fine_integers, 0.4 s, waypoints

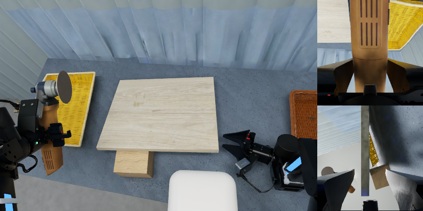R 379 -104 96, 38 92 -13, -31 0 -95, 57. L 331 395 336, 55 16 -82, -13 99 11, 49. Camera 139 -18 881, 43 18 -88, 6 -98 -17
37917,-10416,9624,-15998,5660,-744,5694,33101,39454,33630,-1221,25389,1925,4915

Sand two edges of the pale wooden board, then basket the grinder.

37913,-10399,9645,-15998,5659,-745,5644,37453,35329,44001,4981,21333,4414,609
